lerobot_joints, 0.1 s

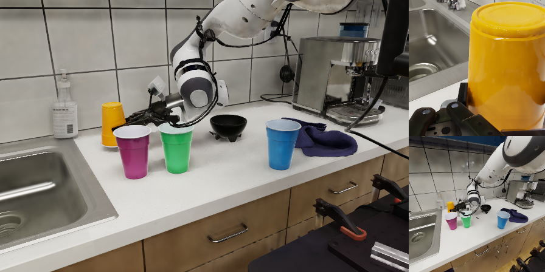R joints 4 64 11 -76 105 136 37, 789 298 67, 49 82 -30, 85 -52 -2, 73. Camera -131 572 385, 79 -50 -35, -54 -84 0
{"j1.pos": 3.9, "j2.pos": 63.9, "j3.pos": 11.1, "j4.pos": -75.6, "j5.pos": 104.6, "j6.pos": 136.4, "j7.pos": 36.8, "grip.pos": 84}

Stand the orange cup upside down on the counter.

{"j1.pos": 4.5, "j2.pos": 66.1, "j3.pos": 10.6, "j4.pos": -73.2, "j5.pos": 103.6, "j6.pos": 136.6, "j7.pos": 38.4, "grip.pos": 84}
